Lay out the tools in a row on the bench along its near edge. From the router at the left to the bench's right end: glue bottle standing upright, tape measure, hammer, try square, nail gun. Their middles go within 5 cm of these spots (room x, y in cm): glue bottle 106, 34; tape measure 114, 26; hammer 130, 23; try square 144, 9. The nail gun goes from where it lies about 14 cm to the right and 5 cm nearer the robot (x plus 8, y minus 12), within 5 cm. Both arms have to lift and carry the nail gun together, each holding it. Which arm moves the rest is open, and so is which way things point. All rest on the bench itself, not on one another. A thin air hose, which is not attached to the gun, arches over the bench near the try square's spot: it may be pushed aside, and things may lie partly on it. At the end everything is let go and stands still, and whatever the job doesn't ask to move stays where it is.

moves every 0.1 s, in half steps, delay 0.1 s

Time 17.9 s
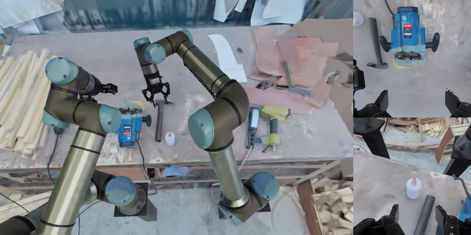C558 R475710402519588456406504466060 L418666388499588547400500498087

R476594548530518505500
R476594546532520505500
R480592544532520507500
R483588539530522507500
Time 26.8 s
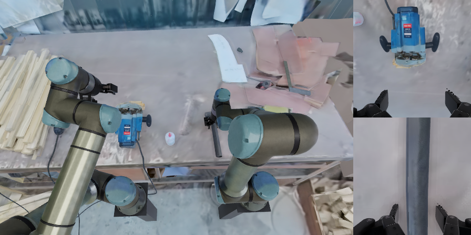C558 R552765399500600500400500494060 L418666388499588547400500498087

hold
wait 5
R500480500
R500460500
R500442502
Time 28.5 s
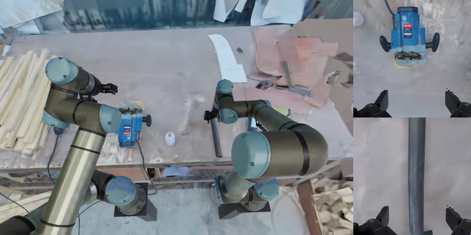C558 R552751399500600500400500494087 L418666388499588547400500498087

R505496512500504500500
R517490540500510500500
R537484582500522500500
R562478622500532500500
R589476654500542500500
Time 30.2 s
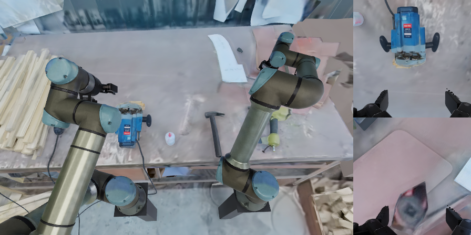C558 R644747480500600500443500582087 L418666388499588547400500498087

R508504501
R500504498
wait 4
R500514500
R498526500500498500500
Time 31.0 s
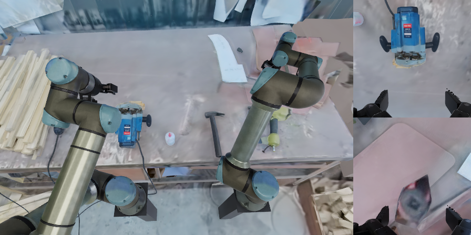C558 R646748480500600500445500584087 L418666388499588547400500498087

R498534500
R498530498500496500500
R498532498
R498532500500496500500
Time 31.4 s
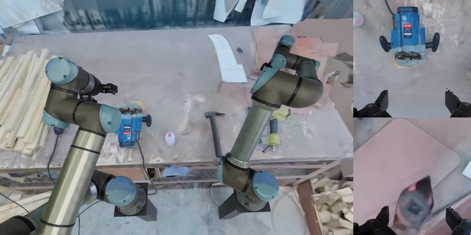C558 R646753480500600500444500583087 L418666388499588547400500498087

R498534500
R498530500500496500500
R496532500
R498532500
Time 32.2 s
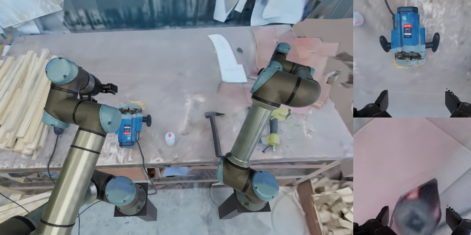C558 R646765480500600500442500582087 L418666388499588547400500498087

R498500500500500500460
R498500500500500500460
R500500500500500500460
R500500500500500500460
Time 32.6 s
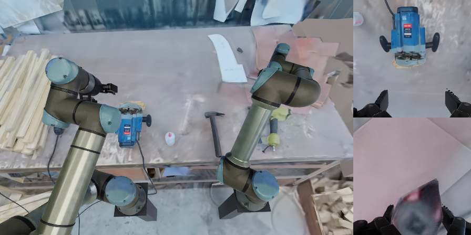C558 R646765480500600500442500582074 L418666388499588547400500498087

R500498500500500500460
R500498500500500500460
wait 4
R498480500
R496460500
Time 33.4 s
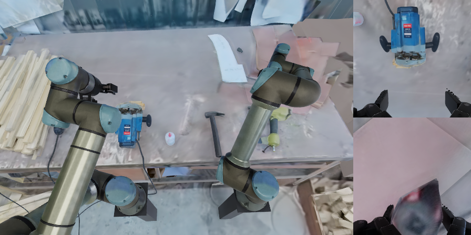C558 R646765480500600499442501582074 L418666388499588547400500498087

R494432501
R492420501
R485414493
R475414484
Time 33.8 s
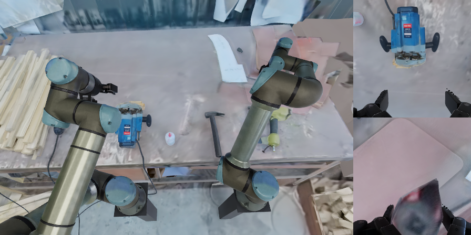C558 R644754479500600499442501582074 L418666388499588547400500498087

R481444486
R493476493
hold
hold
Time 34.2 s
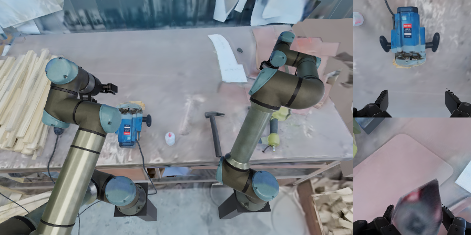C558 R642745477500600500442500582074 L418666388499588547400500498087

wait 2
R482500498
R432500494500496500490
R361500484500492500490
R292500468502488500490
R240504439502488500490
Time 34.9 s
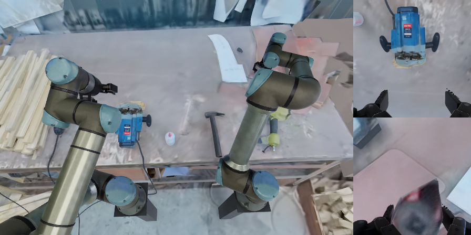C558 R626746475500600499440501580074 L418666388499588547400500498087

R203508402500486500490
R304504425500490500490
R302508399500488500490
R284514357502486500490
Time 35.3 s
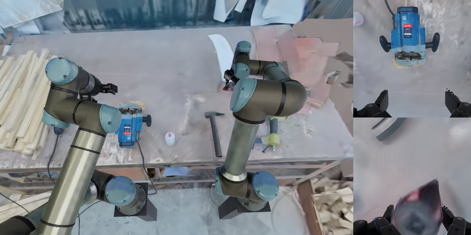C558 R582747461500600500434500575074 L418666388499588547400500498087

R305514367500488500490
R330514351500488500490
R331522317500486500490
R352522333500488500490
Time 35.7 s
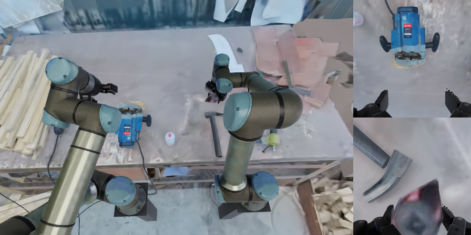C558 R548750435500600500428500570074 L418666388499588547400500498087

R386522334502488500490
R401526319500488500490
R386534257498484500490
R427528299500488500490
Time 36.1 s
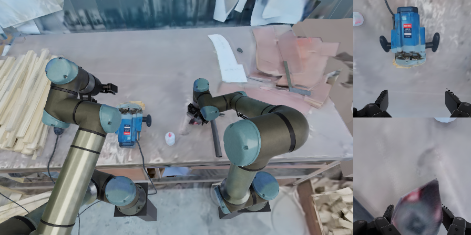C558 R524755400500600500422500563074 L418666388499588547400500498087

R455524346502490500490
R478516406
R491506459
R499500492
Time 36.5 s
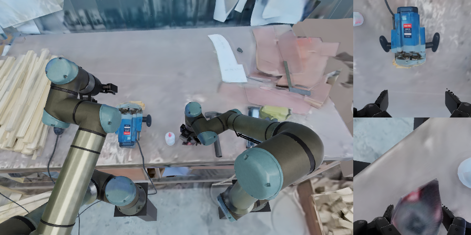C558 R516759374500600500419500559074 L418666388499588547400500498087

hold
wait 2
R500512500
R500524500
R500534498
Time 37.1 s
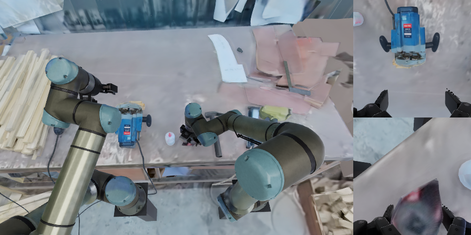C558 R516760373500600501419500559074 L418666388499588547400500498087

R500526498
R500518498
R500510500498500500514
R500506500498500500514
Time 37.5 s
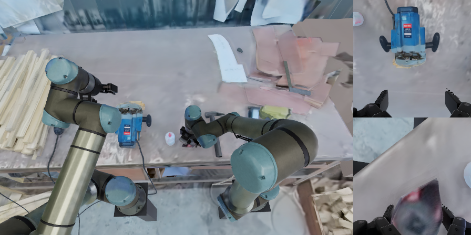C558 R516764373500600500419500559074 L418666388499588547400500498087

R500502500500500500514
R500500500500500500511
hold
hold
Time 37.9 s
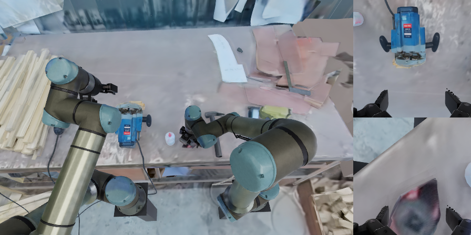C558 R516765373500600500419500559087 L418666388499588547400500498087

hold
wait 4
R500480500
R500460500
R500428500500500500480
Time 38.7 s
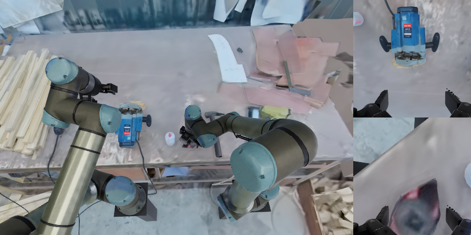C558 R516763373500600500419500559087 L418666388499588547400500498087

R500412500500500500480
R504398500500500500481
R508398501502500500495
R518398504
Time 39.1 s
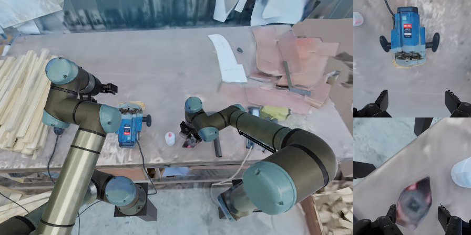C558 R516747373500600500419501559067 L418666388499588547400500498087

R524400504
R534400507
R538400505
R547400508
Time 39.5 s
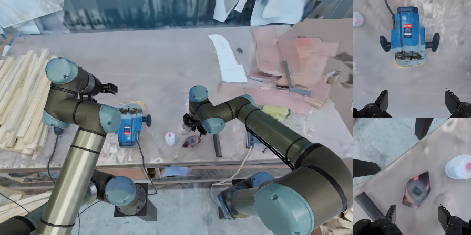C558 R521729374500600500419500559068 L418666388499588547400500498087

R553400509
R563400510
R567400510
R546436506
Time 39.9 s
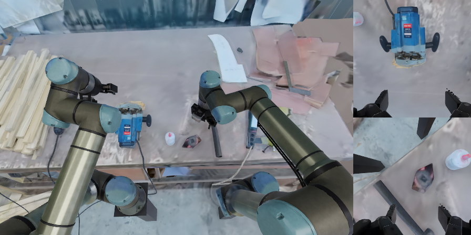C558 R531710375500600500419500559068 L418666388499588547400500498087

R520474504
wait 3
R502502502
R507506507498500502500
R515514515497498506500
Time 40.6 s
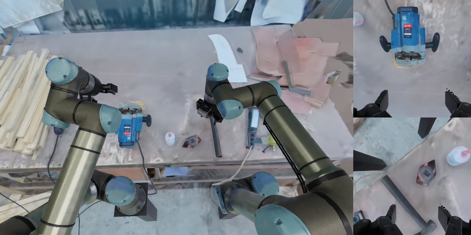C558 R535705376500600500419500559068 L418666388499588547400500498087

R524522524495496508500
R531530533497496510500
R541536538497496512500
R551540543497494516500
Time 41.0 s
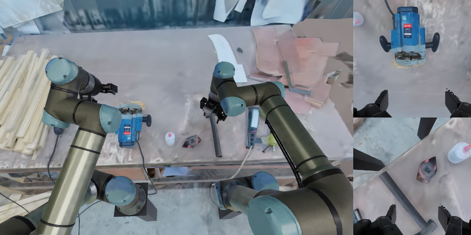C558 R540709381495600498418497557068 L418666388499588547400500498087

R560544547498494518500
R568546550500494518500
R576550551504494520500
R586550550506492521500
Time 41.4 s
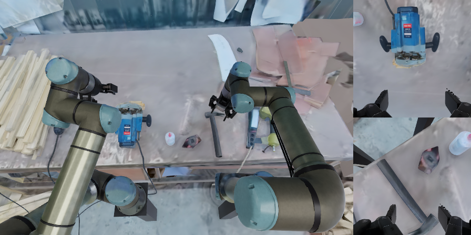C558 R551717390484599497417488554068 L418666388499588547400500498087

R594552548512492523500
R603552545516494521500
R607550541520494522500
R614548534522496520500
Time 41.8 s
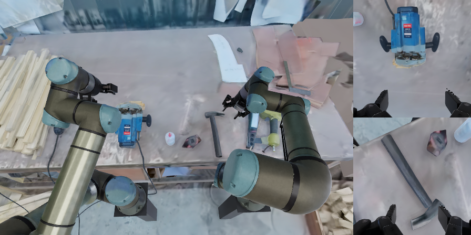C558 R569726398471596504417472548068 L418666388499588547400500498087

R618544528527496518500
R623542521531496515500
R621540514533498511500
R622536507536500507500
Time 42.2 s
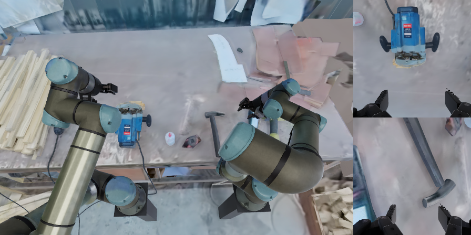C558 R591734403460590519419456540068 L418666388499588547400500498087

R620532500536502503500
R619528492536500497500
R614526486535502495500
R608522481535504491500
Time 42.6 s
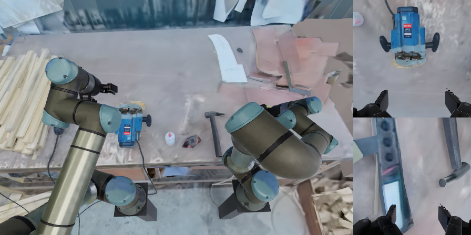C558 R613740403460583539420447529068 L418666388499588547400500498087

R602518479533506491500
R592514476529504486500
R583512473525504486500
R571510474523506486500
